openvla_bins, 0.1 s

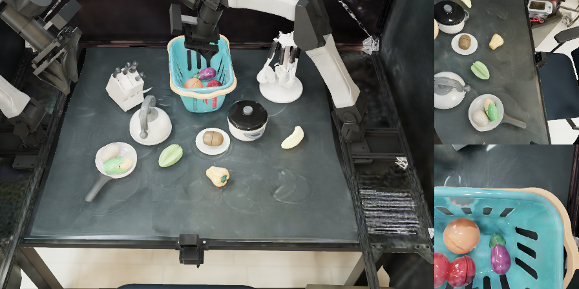R -27 -286 1371, -32 45 83, -10 -89 44, 52. L -338 -139 1030, 64 64 42, -9 60 -79, 52. Camera 1036, 0 -62 -79

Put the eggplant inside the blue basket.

131 122 119 128 127 137 179 128 128 128 128 128 128 180
